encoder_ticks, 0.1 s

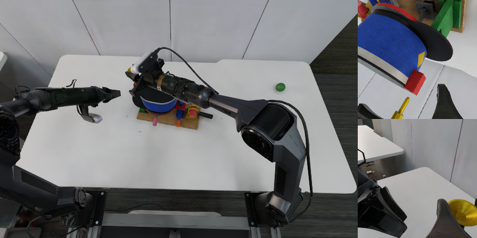R joints 44 122 -88 -36 -19 27, 421 156 268, 53 81 -24, 84 -54 2, 32. L joints 16 101 -50 -77 50 -93, 383 242 181, 49 -64 -59, 39 77 -51, 37. Camera -12 3 765, 44 -2 -90, 0 -100 2
2548,3432,1050,1641,1833,2354,32,2231,3197,1481,1169,2621,995,37

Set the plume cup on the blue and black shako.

2547,3446,1058,1658,1822,2335,0,2231,3198,1481,1169,2621,995,37
